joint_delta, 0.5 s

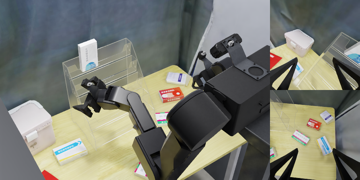R joints 3 17 1 -118 -14 -9 79, 369 -264 207, 57 0 -82, 0 -100 0, 99. L joints 20 5 -11 90 6 46 -31, 552 224 273, 85 40 -34, 50 -80 33, 98. Camera -417 740 1270, 58 -47 -67, -63 -78 0

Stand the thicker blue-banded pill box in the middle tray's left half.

L558485617405562628378501
